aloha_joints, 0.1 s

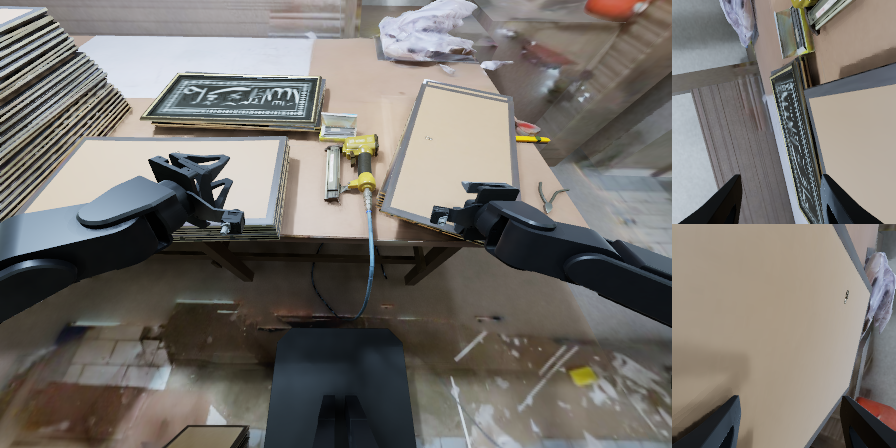R joints -22 60 54 -126 12 12 58, 497 -248 122, 86 1 -51, 51 -1 86, 55. L joints 14 -66 -34 135 -25 -23 -33, 482 220 209, 89 -33 -31, -25 22 -94, 45. Torso joints 0. Base. Camera 217 23 481, 51 0 -86, 1 -100 0
[0.237, -1.148, -0.595, 2.351, -0.445, -0.397, -0.576, 0.45, -0.389, 1.050, 0.934, -2.195, 0.216, 0.207, 1.011, 0.55, 0.000, 0.000, 0.000, 0.000]

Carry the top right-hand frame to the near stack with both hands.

[0.237, -1.148, -0.595, 2.351, -0.445, -0.397, -0.576, 0.45, -0.373, 1.072, 0.934, -2.236, 0.186, 0.216, 1.048, 0.60, 0.000, 0.000, 0.000, 0.000]
